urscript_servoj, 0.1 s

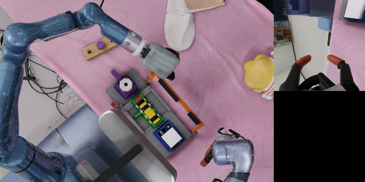R joints 75 -72 54 -72 86 83 -138, 354 -169 209, -76 -20 -62, 63 5 -78, 40, tips 28 99 120, 23 131 140, 4 69 73, -14 77 68, -33 79 67. L joints -47 -84 -50 -52 14 -52 136, 469 134 171, 34 2 -94, 7 -100 1, 44, tips -17 89 124, -3 127 151, 7 71 81, 25 77 72, 45 80 77. Camera 223 -9 1374, 10 11 -99, 74 -67 0
servoj([1.3100, -1.2566, 0.9355, -1.2588, 1.4984, 1.4547, -2.4031]) # right
rq_move(158) # right
set_thumb([0.028, 0.099, 0.120]) # right
set_index([0.023, 0.131, 0.140]) # right
set_middle([0.004, 0.069, 0.073]) # right
set_ring([-0.014, 0.077, 0.068]) # right
set_little([-0.033, 0.079, 0.067]) # right
servoj([-0.8204, -1.4640, -0.8677, -0.9025, 0.2386, -0.9056, 2.3805]) # left
rq_move(143) # left
set_thumb([-0.017, 0.089, 0.124]) # left
set_index([-0.003, 0.127, 0.151]) # left
set_middle([0.007, 0.071, 0.081]) # left
set_ring([0.025, 0.077, 0.072]) # left
set_little([0.045, 0.080, 0.077]) # left

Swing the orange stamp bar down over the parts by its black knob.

rq_move(144) # right
set_ring([-0.014, 0.077, 0.067]) # right
servoj([-0.8287, -1.4881, -0.8678, -0.8610, 0.2398, -0.9236, 2.3945]) # left
rq_move(124) # left
set_index([-0.003, 0.127, 0.150]) # left
